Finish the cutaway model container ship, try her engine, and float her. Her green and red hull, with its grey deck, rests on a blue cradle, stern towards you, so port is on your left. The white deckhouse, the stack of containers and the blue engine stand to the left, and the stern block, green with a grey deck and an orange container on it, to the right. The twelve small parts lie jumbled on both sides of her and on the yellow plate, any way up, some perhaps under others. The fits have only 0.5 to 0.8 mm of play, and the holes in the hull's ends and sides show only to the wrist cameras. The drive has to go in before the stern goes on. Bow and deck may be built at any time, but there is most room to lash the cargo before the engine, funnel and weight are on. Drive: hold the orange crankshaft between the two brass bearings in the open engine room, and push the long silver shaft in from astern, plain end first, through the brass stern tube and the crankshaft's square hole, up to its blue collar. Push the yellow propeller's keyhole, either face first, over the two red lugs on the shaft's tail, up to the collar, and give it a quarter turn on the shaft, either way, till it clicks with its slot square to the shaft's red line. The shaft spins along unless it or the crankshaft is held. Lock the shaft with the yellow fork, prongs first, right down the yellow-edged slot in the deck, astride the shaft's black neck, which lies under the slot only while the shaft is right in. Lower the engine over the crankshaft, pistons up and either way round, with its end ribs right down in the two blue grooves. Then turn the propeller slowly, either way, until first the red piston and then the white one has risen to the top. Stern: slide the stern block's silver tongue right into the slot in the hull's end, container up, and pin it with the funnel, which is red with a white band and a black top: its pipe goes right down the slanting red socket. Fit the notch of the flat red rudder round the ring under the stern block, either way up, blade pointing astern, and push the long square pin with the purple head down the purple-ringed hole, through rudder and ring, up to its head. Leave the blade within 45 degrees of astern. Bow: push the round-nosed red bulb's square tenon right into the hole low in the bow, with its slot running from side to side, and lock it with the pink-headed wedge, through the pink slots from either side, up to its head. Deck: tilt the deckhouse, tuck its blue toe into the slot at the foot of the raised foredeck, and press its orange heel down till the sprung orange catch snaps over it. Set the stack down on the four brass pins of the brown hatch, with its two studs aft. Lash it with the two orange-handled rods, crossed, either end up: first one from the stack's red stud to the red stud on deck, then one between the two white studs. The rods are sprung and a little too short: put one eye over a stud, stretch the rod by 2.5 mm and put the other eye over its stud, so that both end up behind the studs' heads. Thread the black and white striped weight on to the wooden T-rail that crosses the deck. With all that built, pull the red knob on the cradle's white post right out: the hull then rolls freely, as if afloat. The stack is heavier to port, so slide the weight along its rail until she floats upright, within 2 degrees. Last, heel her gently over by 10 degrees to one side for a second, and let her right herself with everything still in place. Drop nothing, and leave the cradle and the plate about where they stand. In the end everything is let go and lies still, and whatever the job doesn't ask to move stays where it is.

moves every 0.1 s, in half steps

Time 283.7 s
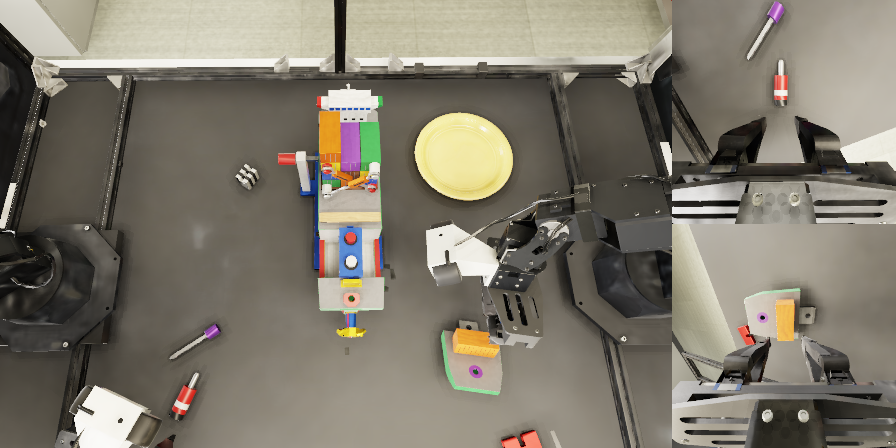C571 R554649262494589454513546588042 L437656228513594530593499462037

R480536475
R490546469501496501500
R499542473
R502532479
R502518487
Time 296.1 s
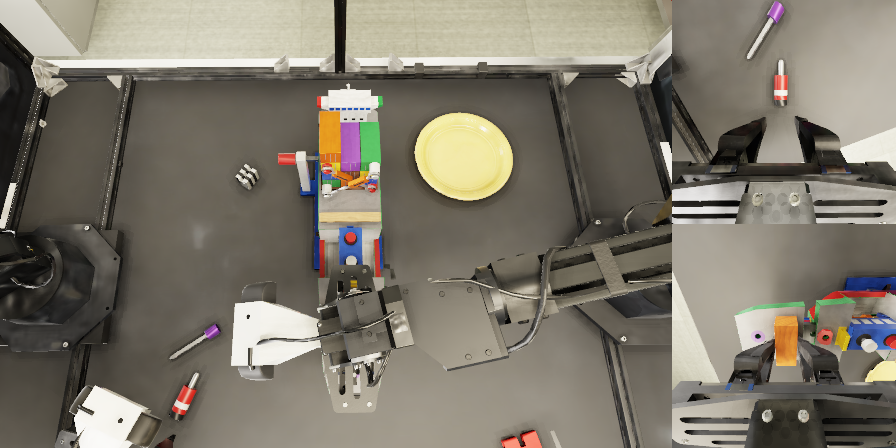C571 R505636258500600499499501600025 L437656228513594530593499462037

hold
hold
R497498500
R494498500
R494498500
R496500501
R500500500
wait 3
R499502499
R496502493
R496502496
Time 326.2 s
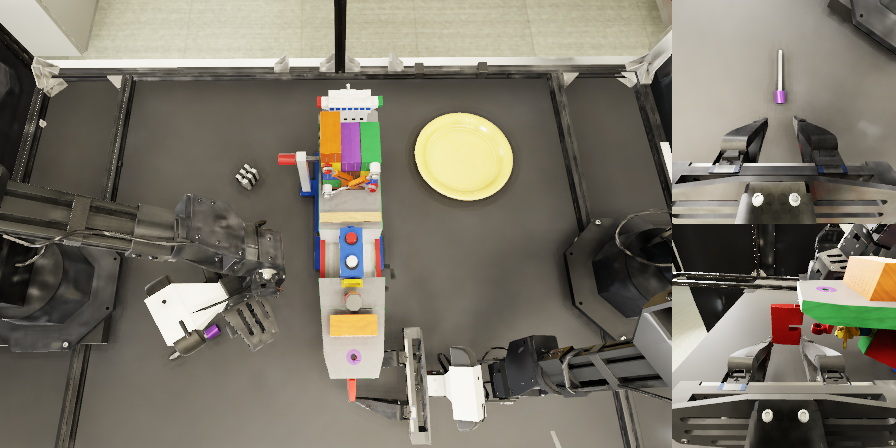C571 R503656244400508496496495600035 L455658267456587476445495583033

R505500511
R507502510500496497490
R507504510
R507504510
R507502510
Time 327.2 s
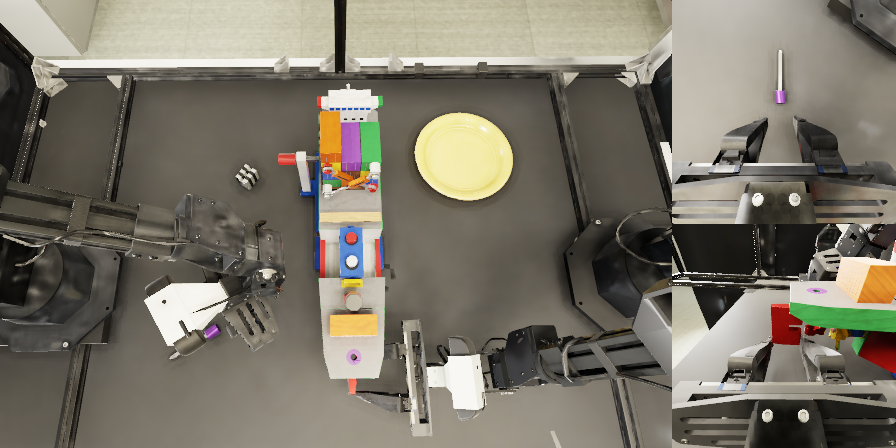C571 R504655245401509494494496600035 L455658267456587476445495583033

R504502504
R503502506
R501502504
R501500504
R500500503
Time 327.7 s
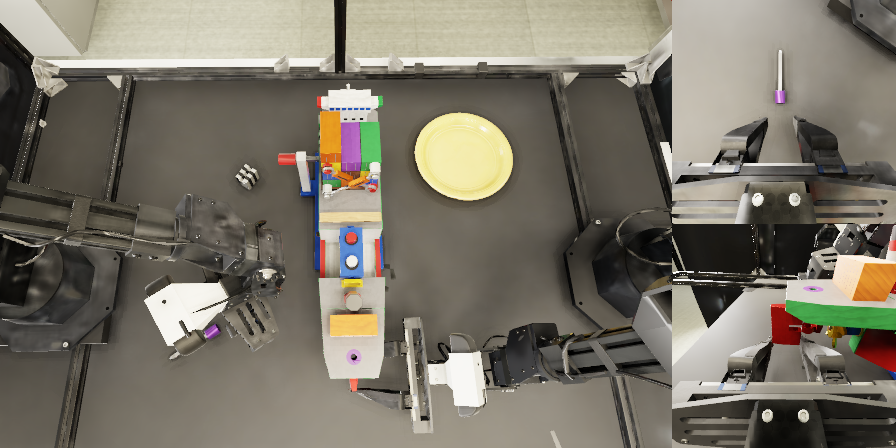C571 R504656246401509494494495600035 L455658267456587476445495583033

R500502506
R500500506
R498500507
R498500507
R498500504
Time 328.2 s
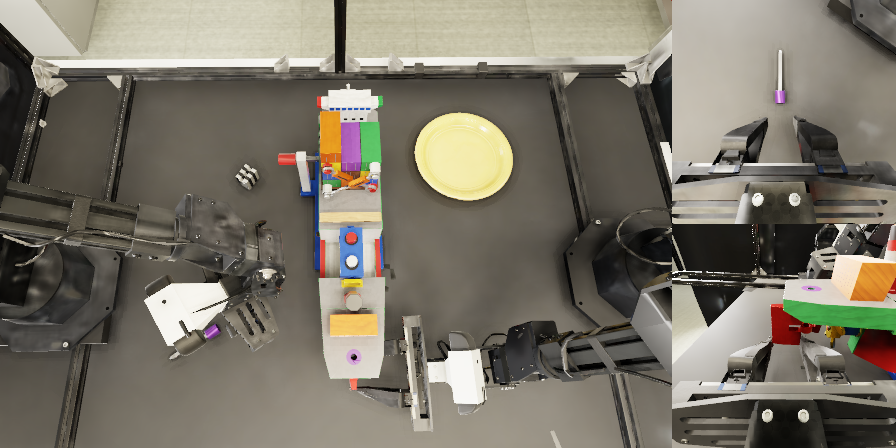C571 R504656247401509494494495600035 L455658267456587476445495583033

hold
hold
R498500504
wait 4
R500500503501502499490
R500500506
R501500507
R501500507
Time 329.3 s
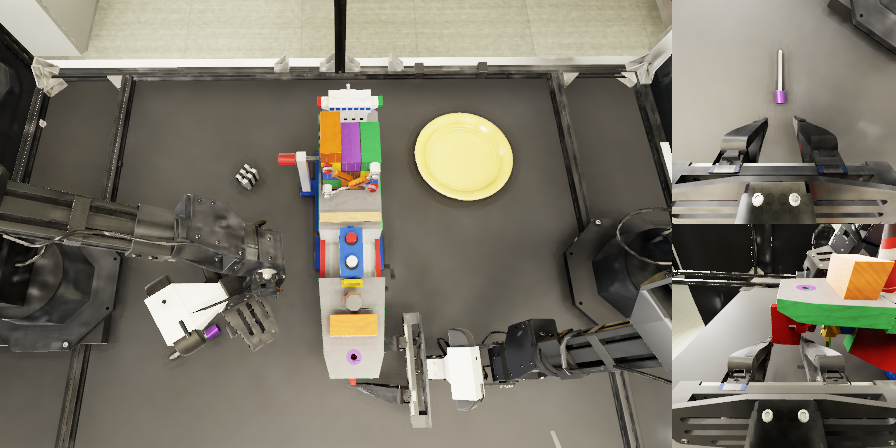C571 R504656248401510495495495600035 L455658267456587476445495583033

R501498504
R500498503
R501498501
R501496501
hold
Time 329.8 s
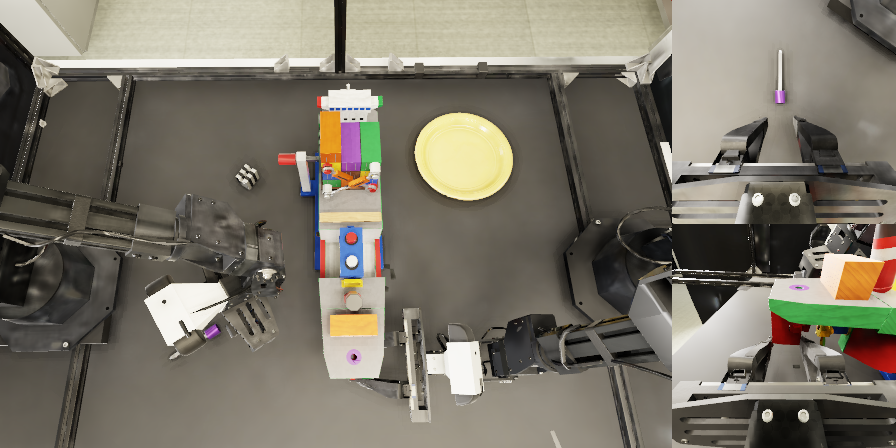C571 R504656250401510496495495600035 L455658267456587476445495583033

hold
hold
R502498496
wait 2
L490508490497502497500
L480514478493502493500
L470532474495502494500
L467546476496502498500
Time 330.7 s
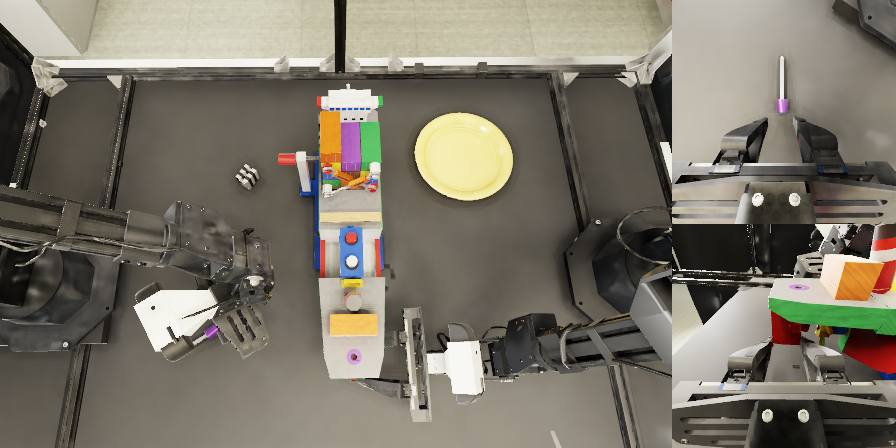C571 R504656250401510495495495600035 L452661264458587474446499584033

L475542485
L480536491
L486526497
L489520497
L490516498500498503500
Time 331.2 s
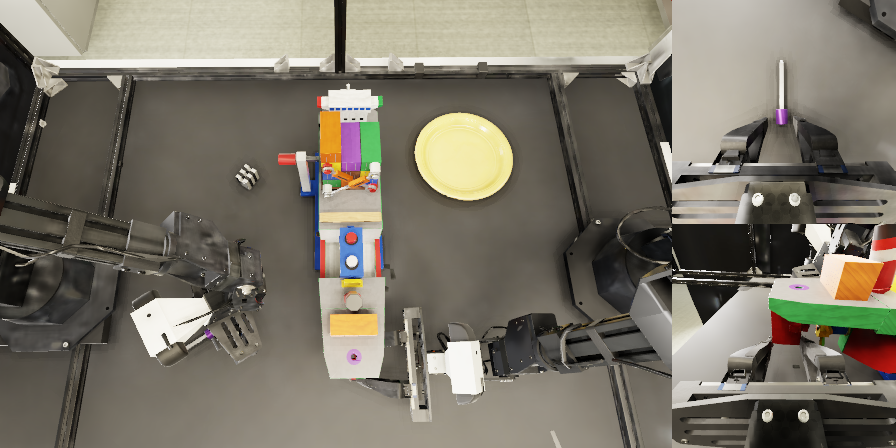C571 R504656250401510495495495600035 L449666262459587474446500584033

L492514497
L493512498
L494508497
L494508500
L494508500
L494506500
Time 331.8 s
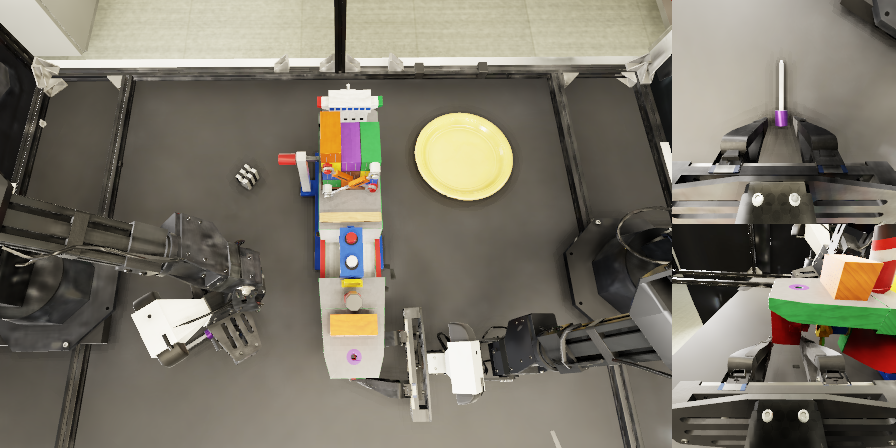C571 R504656250401510495495495600035 L449667262458587473446500584033

L494506500
L496504498
hold
hold
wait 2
L500500500500500500468
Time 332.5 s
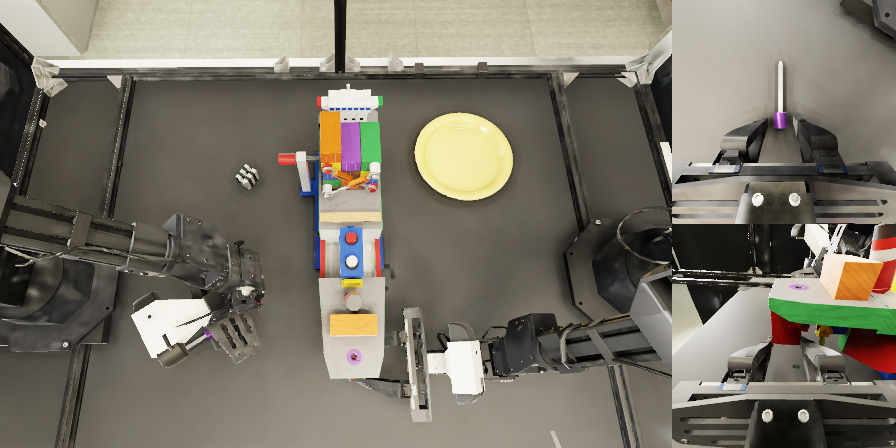C571 R504656250401510495495495600035 L448668262458587473445499584026

L500500500500500500468
L500500500500500500482
L500500500500500500486
L500500500500500500486
L500500500500500500486
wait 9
L508478500500500497490
L516456502500498494490
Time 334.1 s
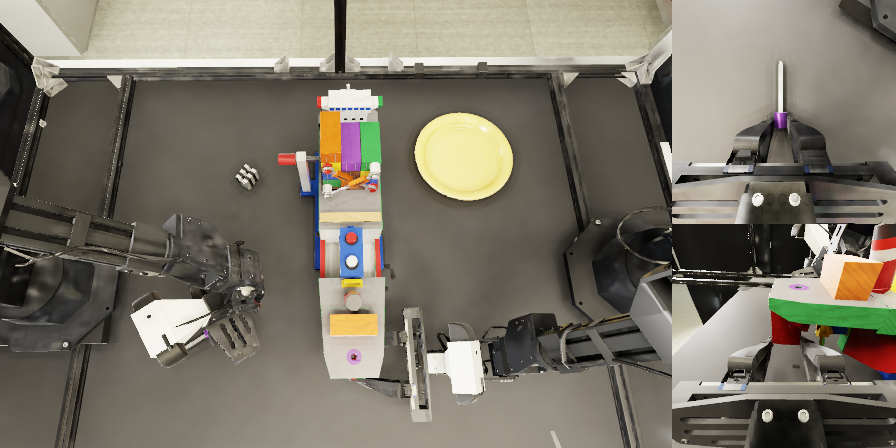C571 R504656250401510495495495600035 L448667262457586473446499584016

L523430501507496490490
L528414498512494489490
L546392493525486482490
L561376492536480474490
L577366488548474466490
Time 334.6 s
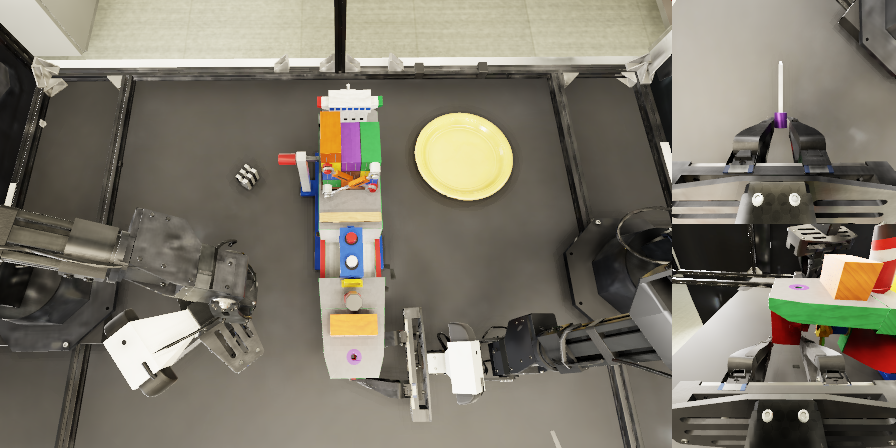C571 R504656250401510495495495600035 L455647261468594486436490576016

L587362487555470462490
L598372485564466460490
L608382484571466459490
L614392484576462456490
L619398484581458452490
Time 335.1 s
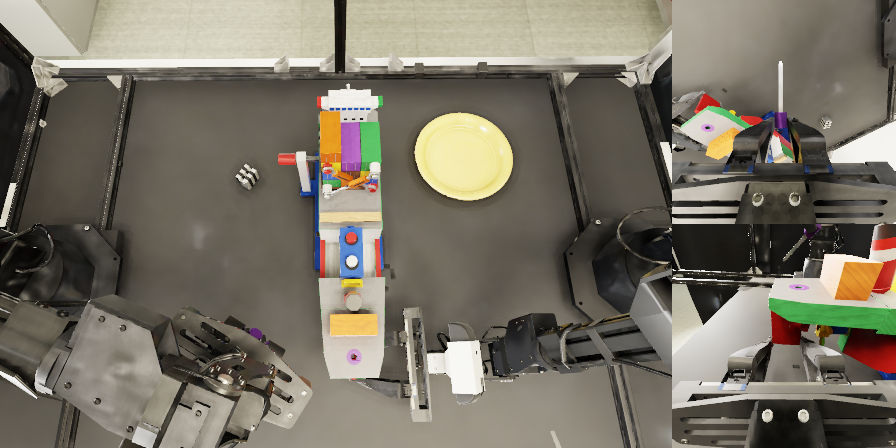C571 R504656250401510495495495600035 L476623257493594533414478546016

L618412486581458452490
L615422485579460453490
L602446489571462456490
L591462492564464457490
L574482494551470464490
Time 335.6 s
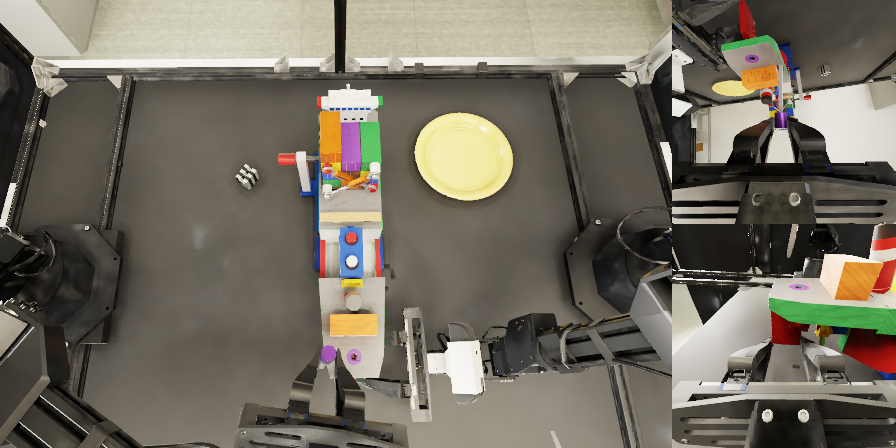C571 R504656250401510495495495600035 L498615253501562578401489510016

L560494496542476469490
L537502501528484477490
L521508502516492485490
L511494500506496489490
L507484502502498490490
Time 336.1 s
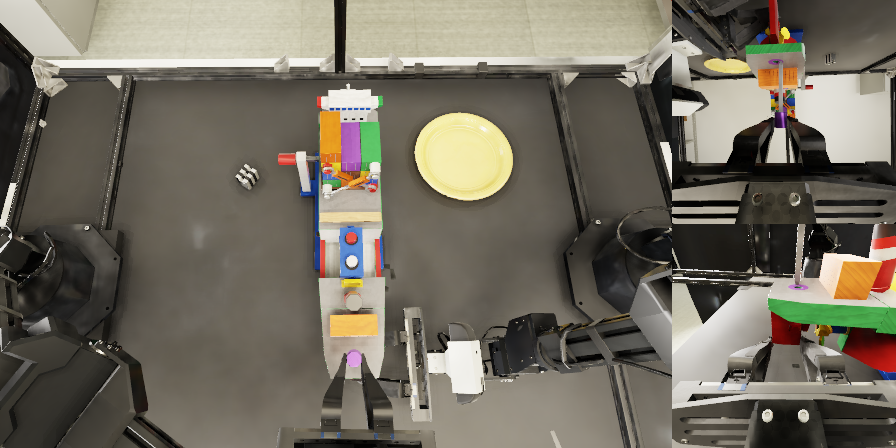C571 R504656250401510496495495600035 L504619253498548588400495501015

L506482503500498492490
L505480506500498492490
L506482503499498490490
L506480503499498490490
L504484504499500493490
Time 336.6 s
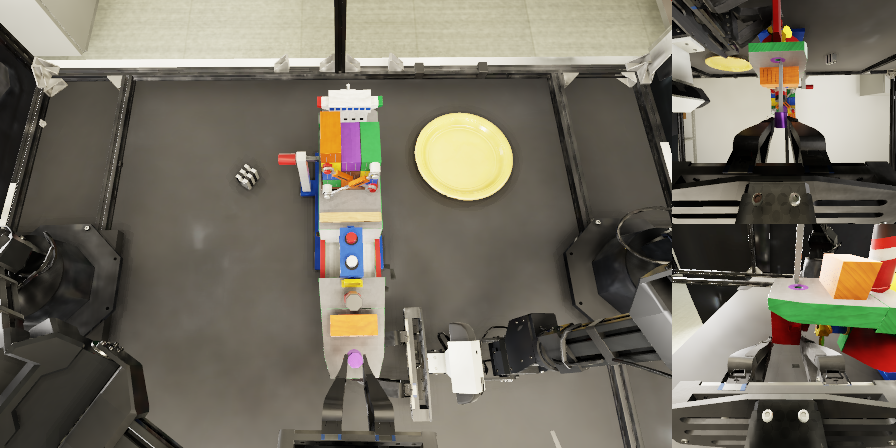C571 R504656250401510496495495600035 L504619253499547588400497500015

L503488506
L503488503
L500488503
L500490503
L499490501
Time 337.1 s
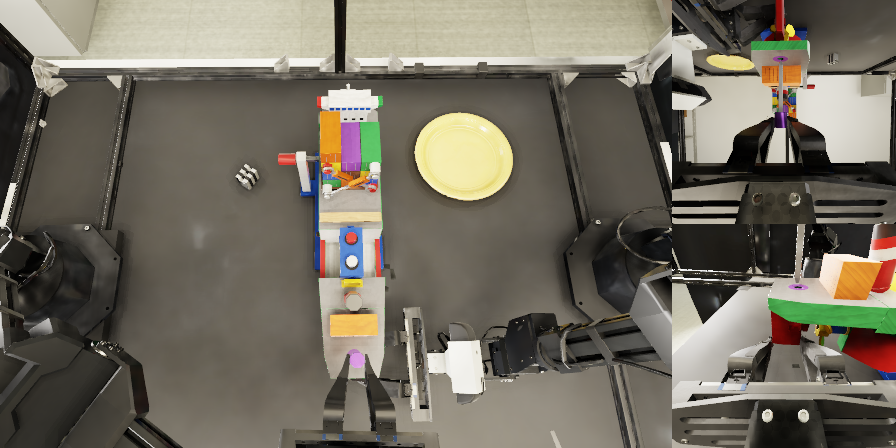C571 R504656250401510496495495600035 L505618253500547588400498501015

L499492501
L499496501
hold
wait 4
L500504503
L501506504
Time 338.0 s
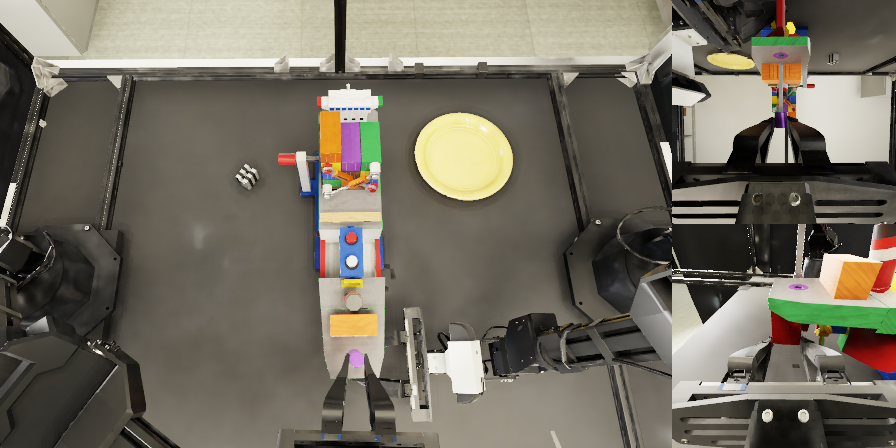C571 R504656250401510496495495600035 L504617253500548588400499501015

L501508501
L501510501
L500508503
L500508503
L500506503
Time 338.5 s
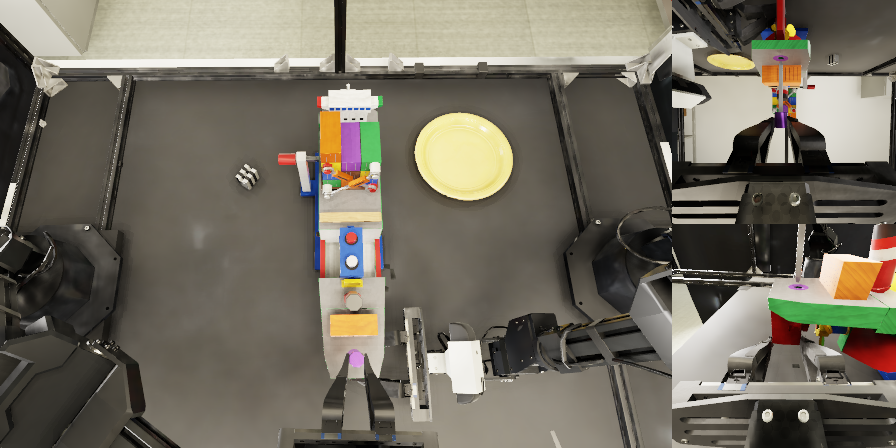C571 R504656250401510496495495600035 L504618253500548588400500501015

L501504501
L500504503
L503504503
L501504501
L501504501
L500504500
L500506500
L500506500
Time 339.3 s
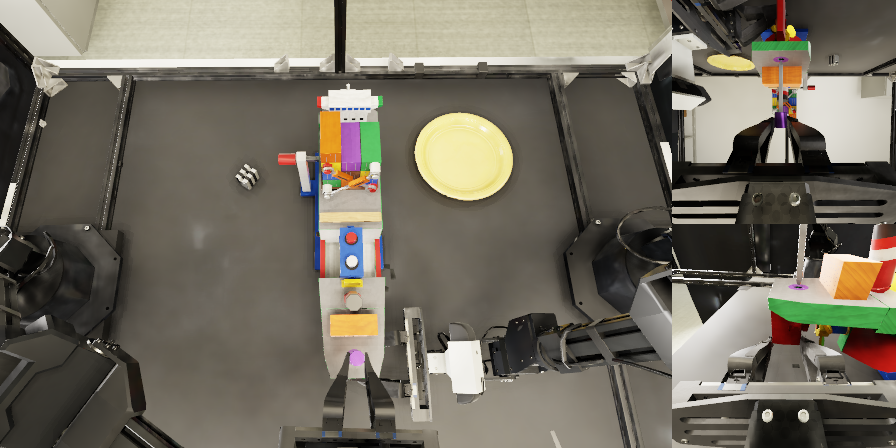C571 R504656250401510496495495600035 L505619253500548588400499501015

L500508500
L500508500
L500508500
L500506500
L499504499
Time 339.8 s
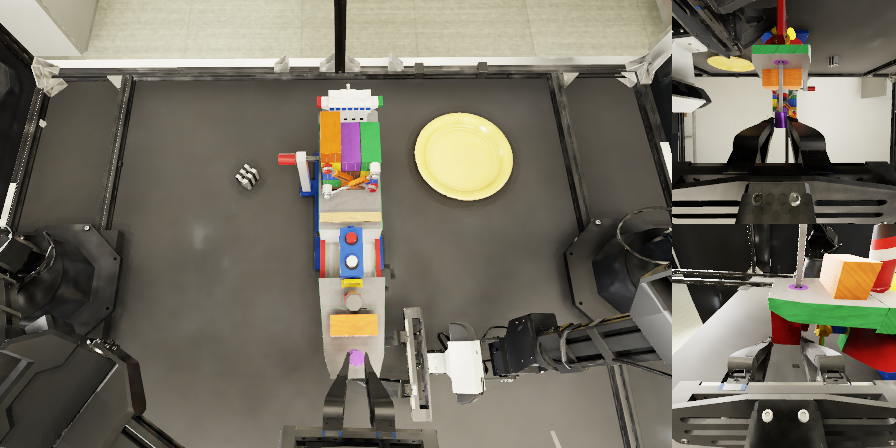C571 R504656250401510495495495600035 L505620253500548588400499501016

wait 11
L501508501
L503512503
L501516501501498501490
L503518503
L503520503
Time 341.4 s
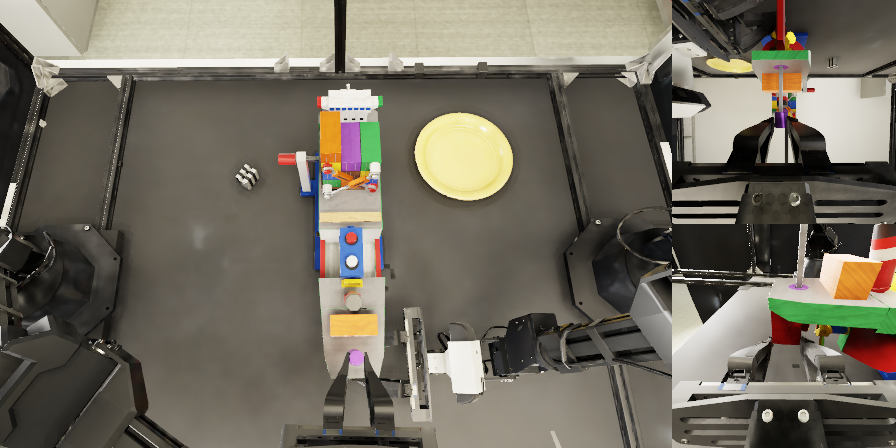C571 R504656250401510495495495600035 L505621253500548588400499500016

L501518501
L501520501
L503522503
L503520503
L503522503
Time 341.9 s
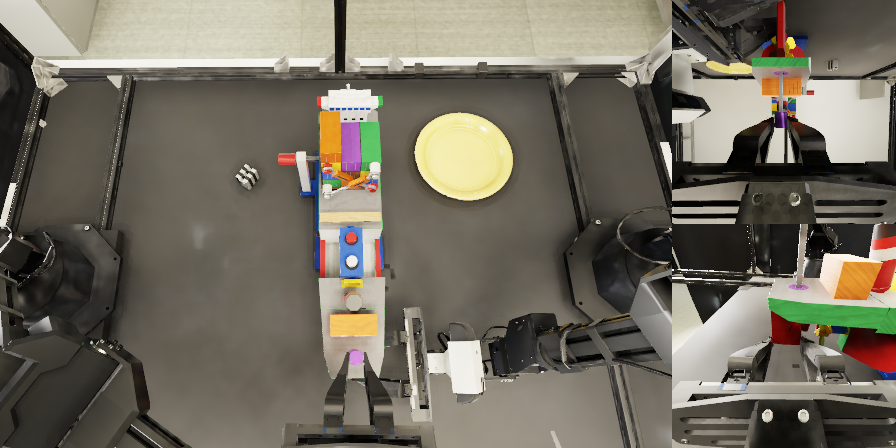C571 R504656250401510495495495600035 L505623253500548588400500500016

L503520503
L503520503
L501520504
L501520504
L503518503
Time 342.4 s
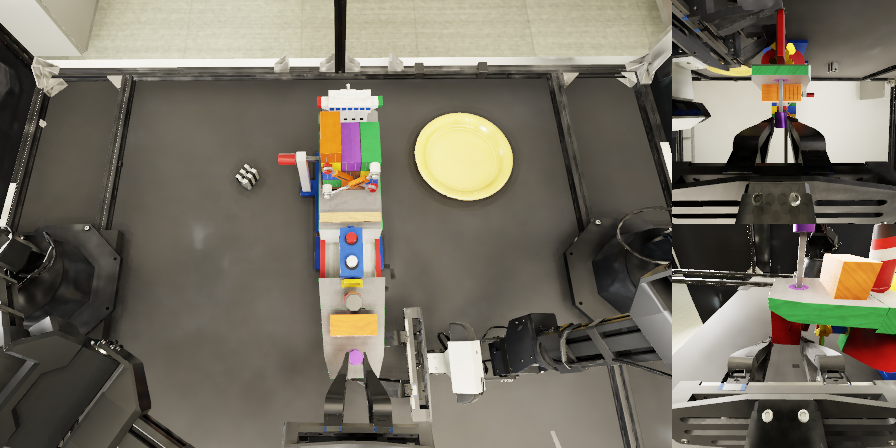C571 R504656250401510495495495600035 L505625253500548588400499500016

L503518503
L501520501
L501522504
L501516501
L500508500500502500490
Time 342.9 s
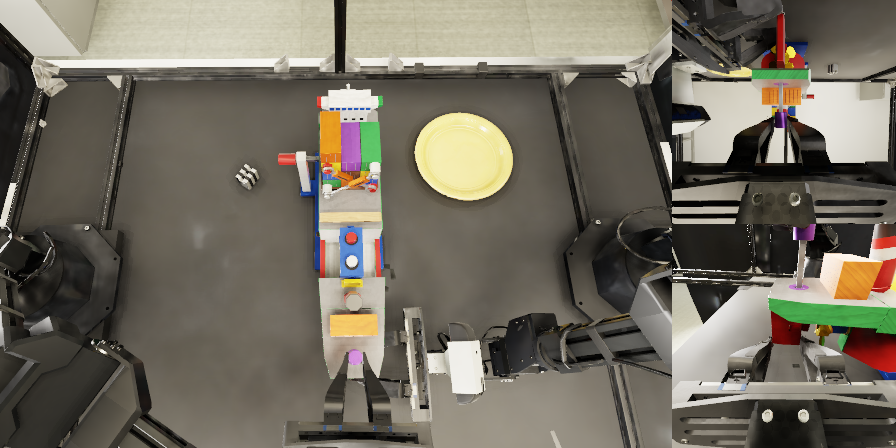C571 R504656250401510495495495600035 L505627253500548588400500500016

L500506500
L501504499
hold
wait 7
R500500500500498500514 L500504497
R500500500499500501508 L500510497499500501490
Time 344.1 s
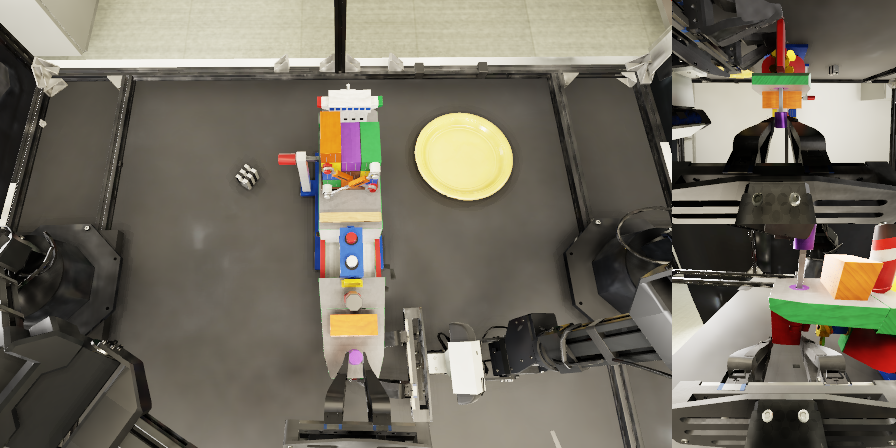C571 R504656250401510495495495600040 L505628253500548588400499501016

R500502500499500499506 L499516496
L499516496500500503490
L499518496
L499522496
L497526497
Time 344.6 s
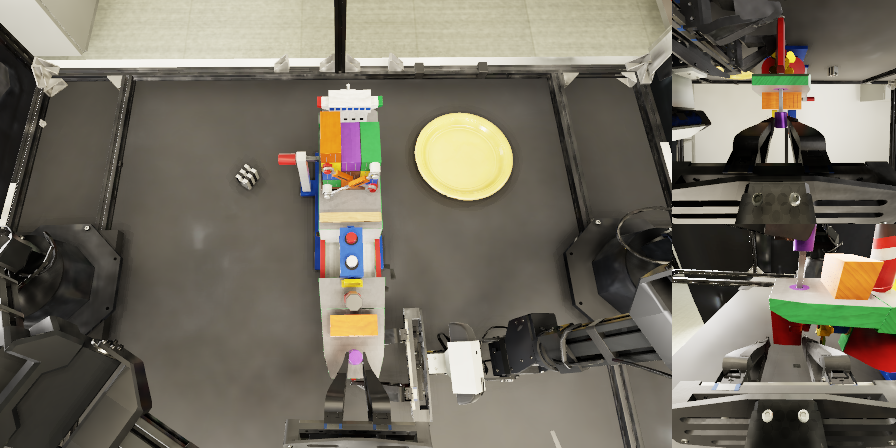C571 R504656250401510495494495600043 L505629253500548588400499500016

L499528499
L499530496
L499530499
L500530497
L500532497
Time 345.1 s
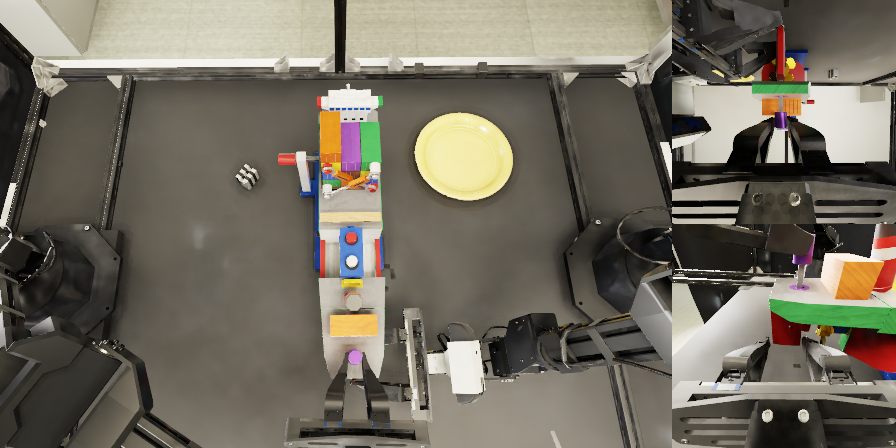C571 R504656250401511495494495600043 L505631253500549587400499500016

L499532499
L499532499
L500534497
L499532499
L499528499
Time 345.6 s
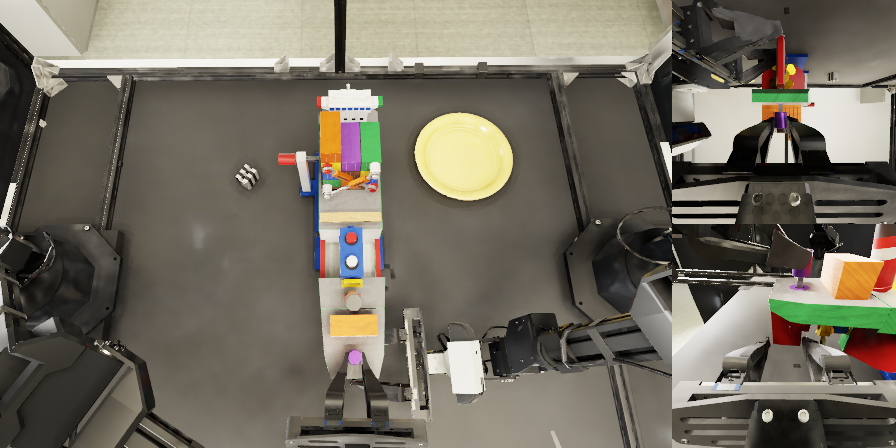C571 R504656250401511495494495600043 L505633253500549587400500500016

L501520501503500500490
L500518500
L500518500
L501518501
L500518500
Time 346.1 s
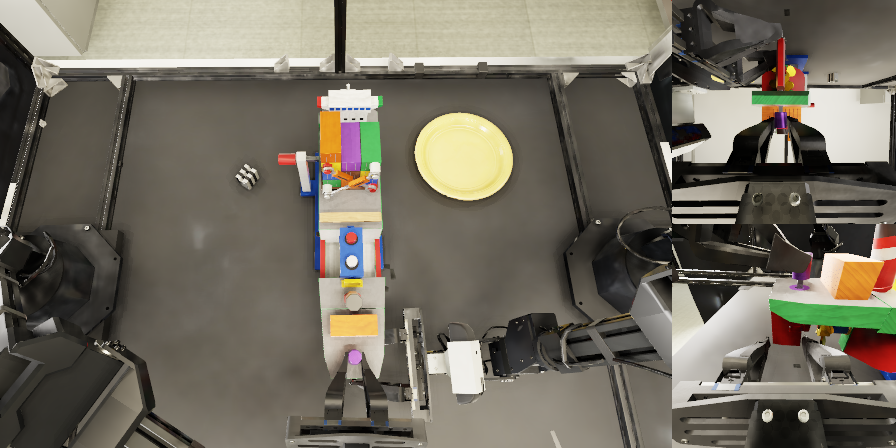C571 R504656250401511495494495600043 L505634253500548588400500500016

L500516500
L500512500
L500506500
L499504501
hold
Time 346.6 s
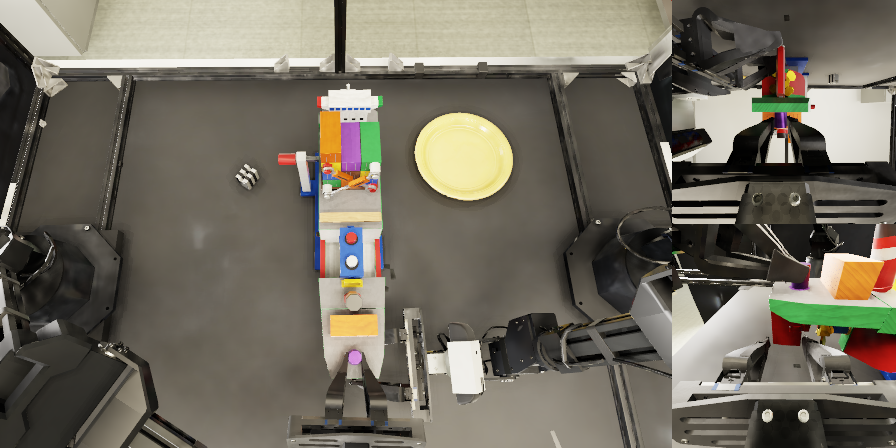C571 R504656250401511495494495600043 L505636253500548588400500501016

hold
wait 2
R500498500500500500505 L500498500500500500514
R501500499500500500505 L500500500500500500508
L500498500500500500505
hold
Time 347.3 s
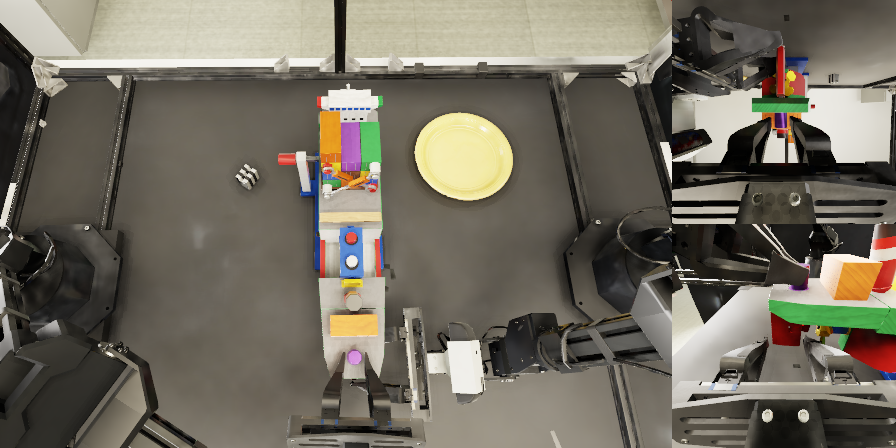C571 R504656250401510495495495600047 L505636253500547588400500501023

R512496492 L502494487
R523494487499498501500 L502488473500502500500
R540492484 L501478458
R552494482 L500472448
R569494495500498492500 L479458454482496489524
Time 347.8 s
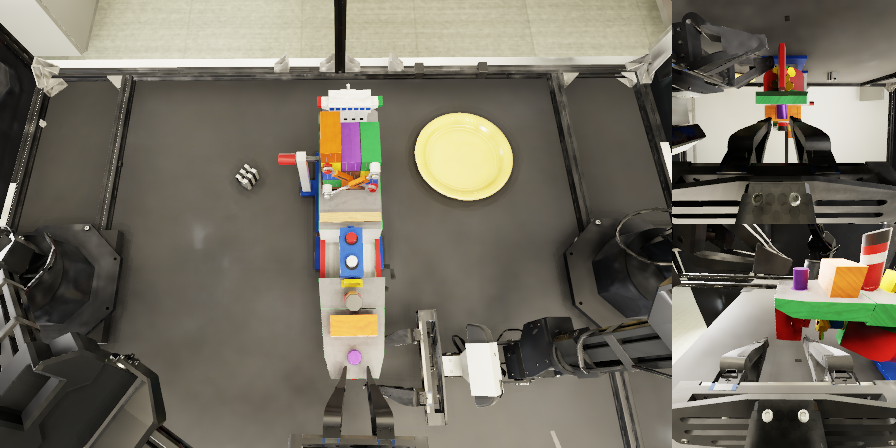C571 R510654249401510495495497600047 L504633248499548588400500500028

R580486510499500482500 L460448469467490482524
R592474546496508457493 L433444519442478467513
R598464578494514438493 L414450561424470459500
R595456592493516428495 L408474597415468456500
R566476564492510447500 L441490574444478473500
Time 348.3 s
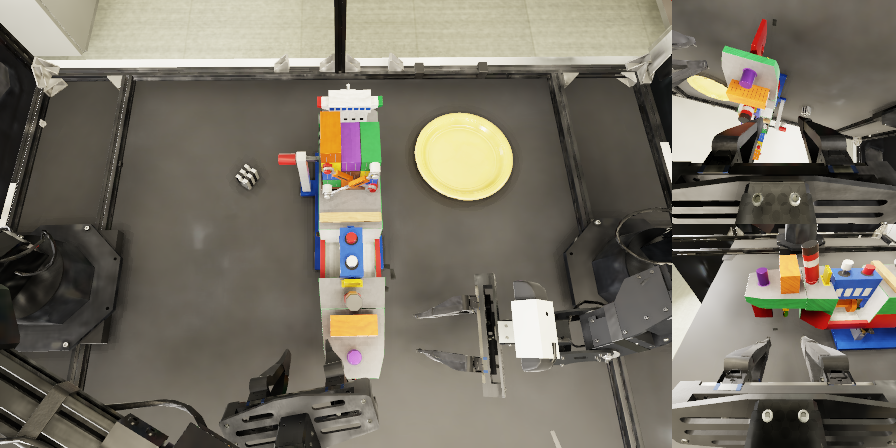C571 R528644262410543502503500600041 L490625257503581559405520478046

R552488553492512456500 L441506574447478473500
R547488536491506462500 L456510538465488483500
R541486541491512464500 L453512563456484476500
R530486535490514471500 L469514546469490485500
R525488521488510473500 L485506528482492489500
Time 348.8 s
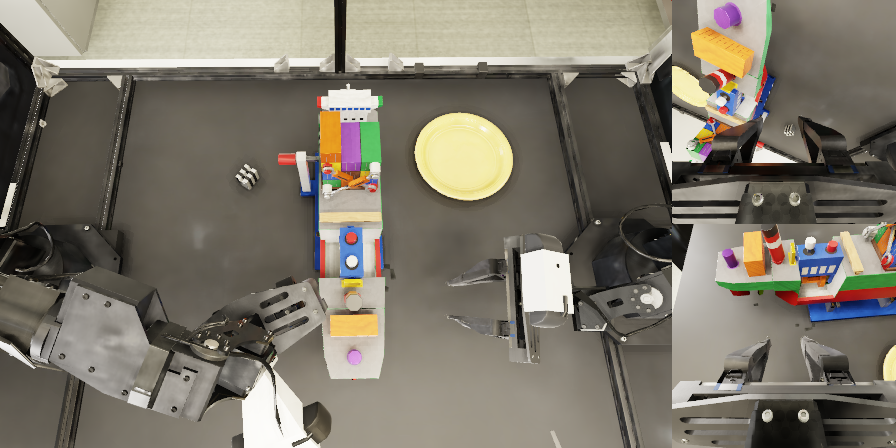C571 R539640272423564506508499600041 L480627270511593536411525462046

R520488503482504478500 L497504503494498497500
R522482521485510475500 L472514534474494486500
R530480526485510470500 L475512535474492486500
R525482515487508474500 L488506528483492491500
R547470530482512457500 L472520546472490488500
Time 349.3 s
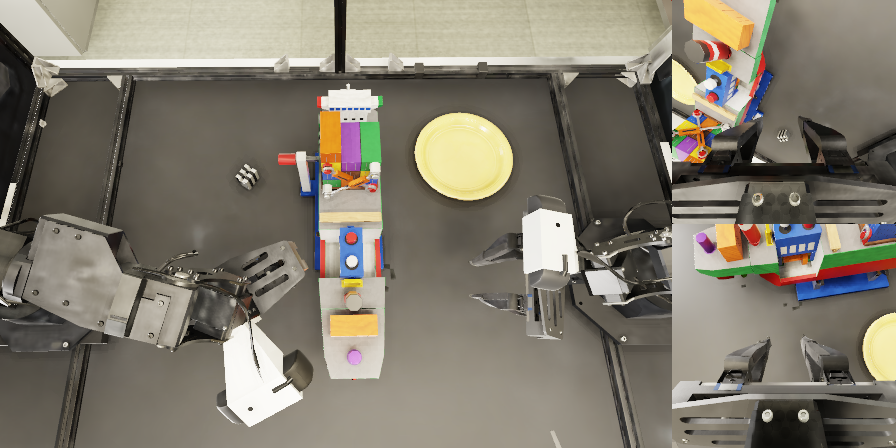C571 R547636278439579506512502599041 L476629276516596525414525455046

R570454558484514439500 L449532580453486476500
R581446575481518430500 L441538618443474468500
R577450571481518430500 L442544628442470467500
R567462557486514439500 L444556618444472470500
R559472552490510446500 L446564618444470473500
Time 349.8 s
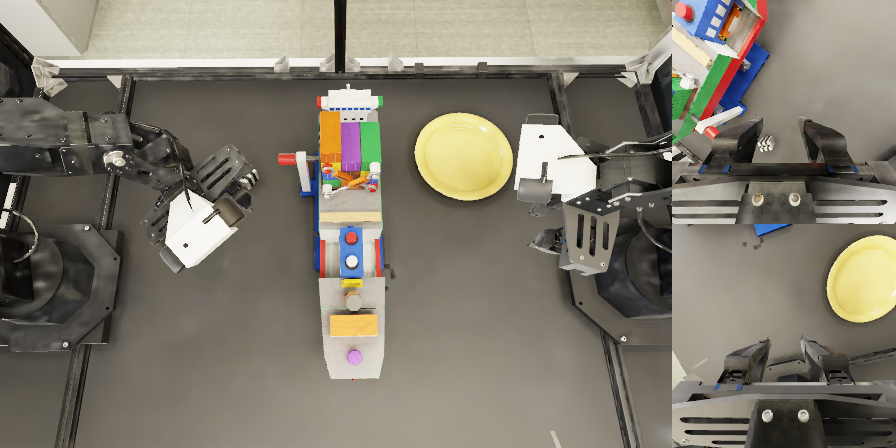C571 R565626293484599502525502597041 L462638301534593490425520436046

R541490538493506460500 L453562623449472474500
R524504529492506471500 L460560627451472474500
R505508517496502484500 L465560615454476477500
R494504508499500493500 L468560606458478479500
R487502504 L480552590467484482500
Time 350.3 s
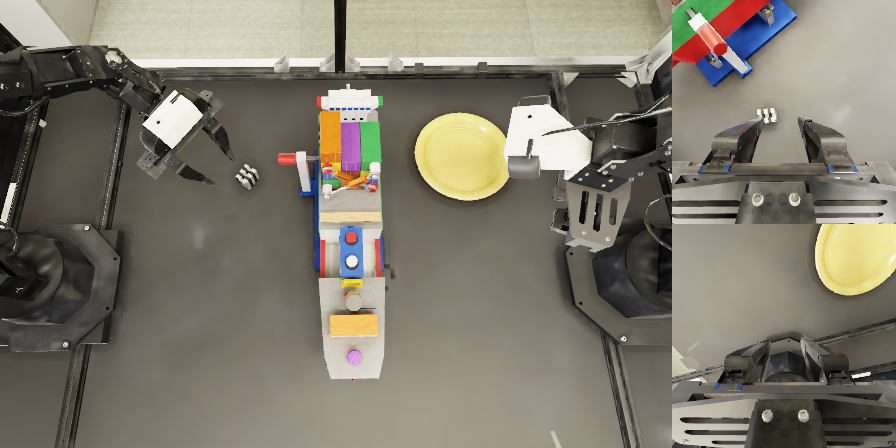C571 R572626298500600499530501595041 L452652327552580468439508421046

R486500502 L486546579472486485500
R486502502 L498542548479490489500
R486502502 L505538526483492494500
R489502502 L508524509490496495500
R493500501 L510512505494498497500
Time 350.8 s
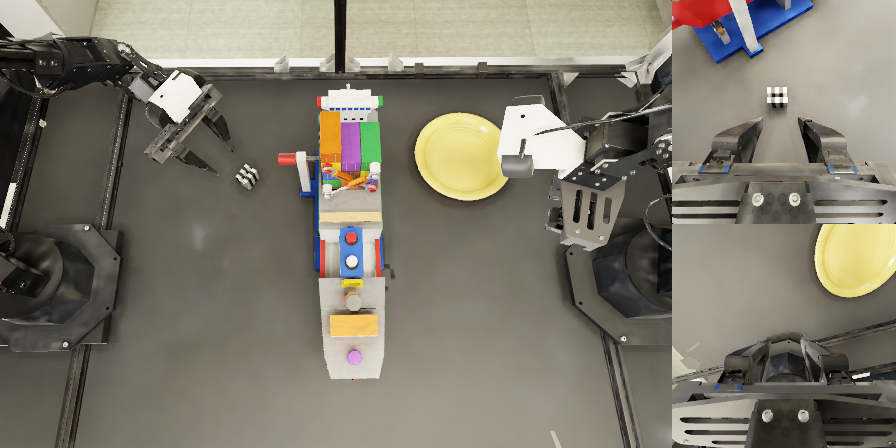C571 R570626298501600499530501596041 L450659334557573462443501418046

L508504506
L507502507
L507502504
L507500507
L504502504
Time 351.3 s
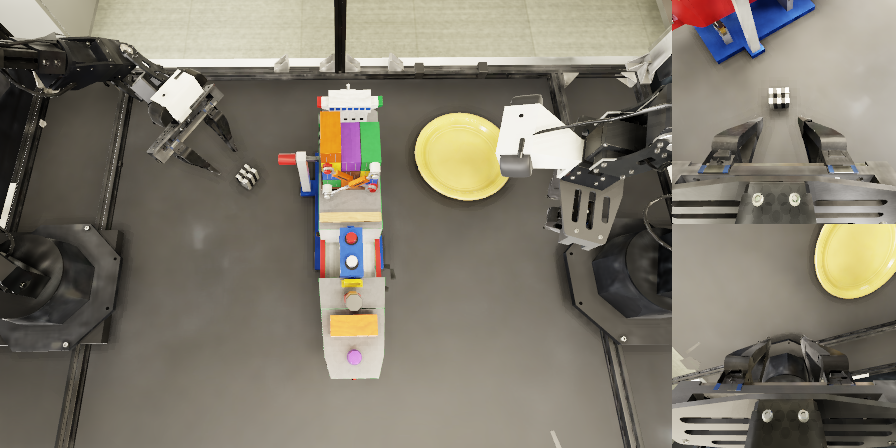C571 R570626298500600499529501596041 L451660334557572461444500417046

hold
hold
hold
hold
L515508484497498500500
L529518470493498501500
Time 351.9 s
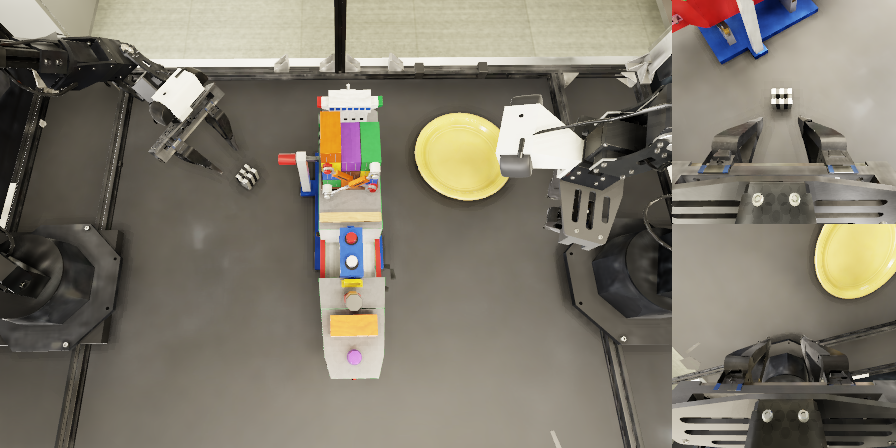C571 R570626298500600499529501596041 L452660334559571462445500416046

L538528464496500501500
L541534465
L531532471
L521526475500502500500
L512518481
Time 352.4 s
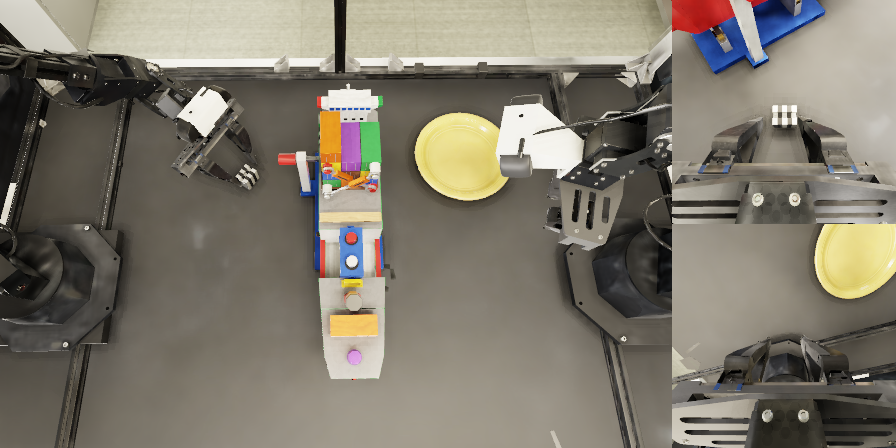C571 R570626298500600499529501596041 L459665331559571462445501416046

L506514483
L503510486
L502510487497500503500
L502508487
L500504489
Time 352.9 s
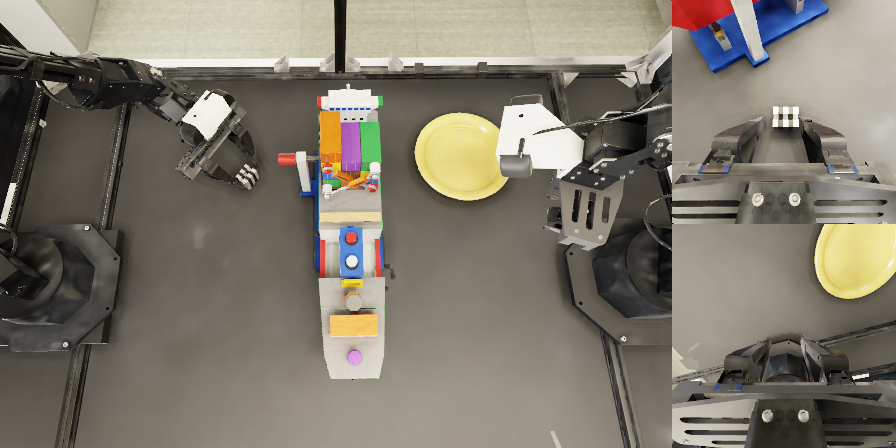C571 R570626298500600499529501596041 L460667331559571462446500416046

L500504486
L500502486
L500502489
L499502493
hold
hold
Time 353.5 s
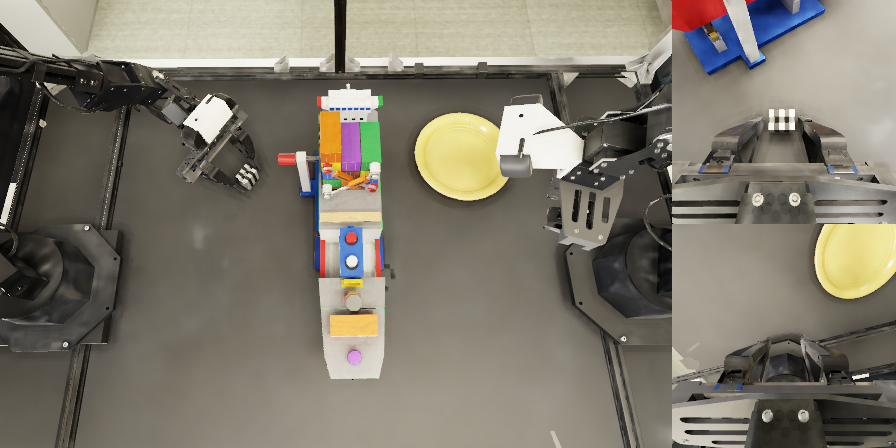C571 R570626298500600499529501596041 L460667329559571461445500416046

hold
hold
L500498500501500499460
L500498500501500499460
L499498501500500500469
L500498503500500500472
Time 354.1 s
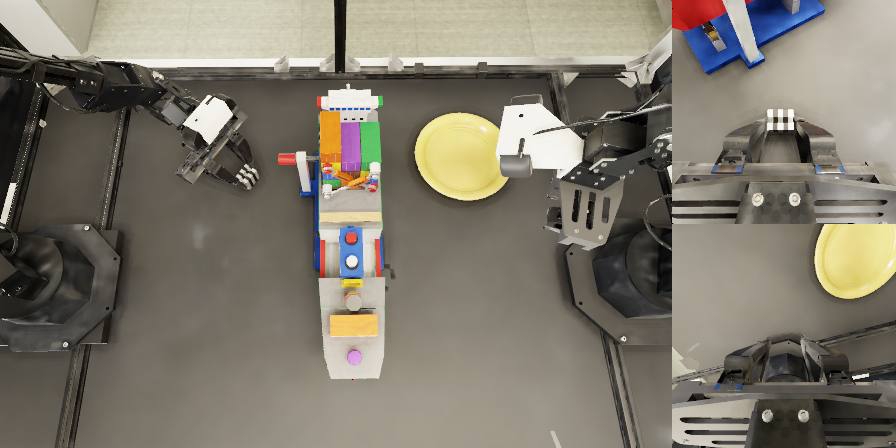C571 R570626298500600499529501596041 L460668329559571461446499416030

L500498503501500499472
L501498501501500499472
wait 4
L500482494506502503490
L500468486512504507490
L500470465526512516490
L499482446537518525490
L501494439553526536490
